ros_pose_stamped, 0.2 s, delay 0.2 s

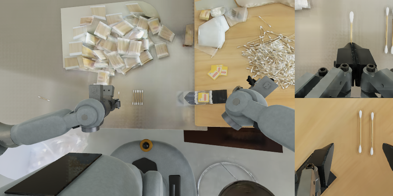R 342 -453 68, 30 -31 -90, -71 -70 0, 61. L 341 95 6, 36 0 -93, 0 -100 0, 4. Camera 156 -196 850, 22 17 -96, 4 -99 -17
right_pose: {position: {x: 0.3423, y: -0.4533, z: 0.0678}, orientation: {x: 0.900, y: -0.376, z: 0.206, w: 0.086}}
right_gripper: {position: 0.0608}
left_pose: {position: {x: 0.3410, y: 0.0950, z: 0.0065}, orientation: {x: 0.983, y: 0.000, z: 0.184, w: 0.002}}
left_gripper: {position: 0.0038}

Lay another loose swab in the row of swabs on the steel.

right_pose: {position: {x: 0.3428, y: -0.4630, z: 0.0558}, orientation: {x: 0.900, y: -0.376, z: 0.205, w: 0.086}}
right_gripper: {position: 0.0616}
left_pose: {position: {x: 0.3438, y: 0.0826, z: -0.0007}, orientation: {x: 0.983, y: 0.003, z: 0.185, w: -0.001}}
left_gripper: {position: 0.0016}
